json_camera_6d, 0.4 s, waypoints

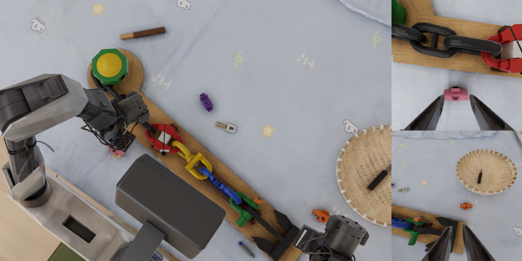R 277 237 972, 17 -12 98, 88 46 -9, 17. L -209 26 1140, -3 25 97, 84 53 -11, 42. Camera 1190, 0 -18 -98
{"right": {"position": [0.277, 0.237, 0.972], "rotation": [0.438, -0.879, -0.185, 0.883, 0.460, -0.093], "gripper": 0.017}, "left": {"position": [-0.209, 0.026, 1.140], "rotation": [0.539, -0.810, 0.230, 0.842, 0.529, -0.111], "gripper": 0.042}}

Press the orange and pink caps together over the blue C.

{"right": {"position": [0.277, 0.237, 0.972], "rotation": [0.439, -0.879, -0.186, 0.882, 0.461, -0.094], "gripper": 0.017}, "left": {"position": [-0.213, 0.037, 1.185], "rotation": [0.543, -0.802, 0.248, 0.838, 0.535, -0.104], "gripper": 0.043}}
